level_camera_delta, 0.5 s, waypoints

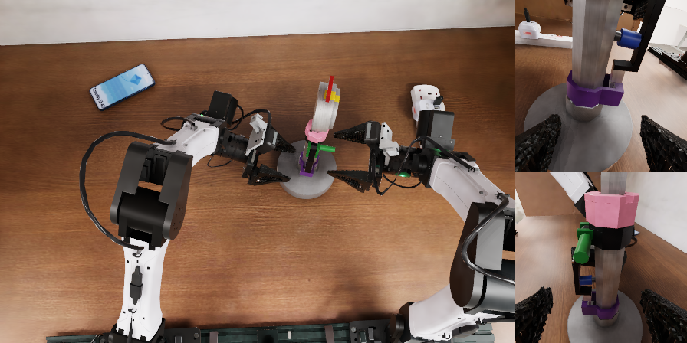R 149 749 320, -96 17 20, 21 0 98, 78. L 55 837 334, 95 23 -23, -19 -16 -97, 75. Camera 906, -1 94 35, 100 1 0

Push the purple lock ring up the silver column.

R500500500500500500501 L475464514517502491501
